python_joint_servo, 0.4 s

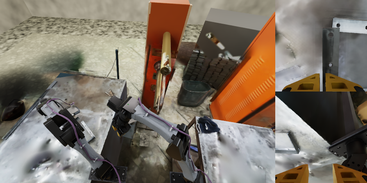R joints 60 122 125 -81 -17 106, 177 189 182, -16 32 -93, -69 -71 -12, 23. L joints 55 121 97 -65 13 91, 264 544 63, 19 -11 -98, -59 -81 -3, 1. Camera -94 67 852, 65 4 -76, 9 -100 2
right.servo_j([1.056, 2.135, 2.188, -1.413, -0.301, 1.844])
right.gripper.move(0.023)
left.servo_j([0.955, 2.108, 1.699, -1.138, 0.223, 1.588])
left.gripper.move(0.001)

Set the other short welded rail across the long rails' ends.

left.servo_j([0.959, 2.132, 1.682, -1.153, 0.250, 1.661])
left.gripper.move(0.000)
